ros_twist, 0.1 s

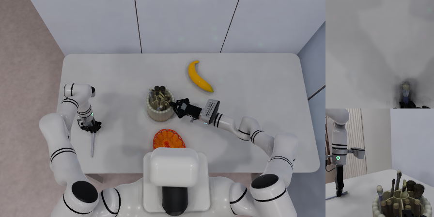R 410 -23 126, 46 85 -26, 88 -48 -1, 0. L 336 334 11, -16 4 -99, 1 -100 -4, 7. Camera -35 30 1269, 35 -1 -94, -3 -100 0

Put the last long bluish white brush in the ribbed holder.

right_twist: {linear: {x: 0.000, y: 0.000, z: 0.000}, angular: {x: -0.01, y: -0.02, z: -0.01}}
right_gripper: {position: 0.000}
left_twist: {linear: {x: 0.000, y: 0.000, z: 0.000}, angular: {x: 0.00, y: 0.00, z: 0.00}}
left_gripper: {position: 0.000}
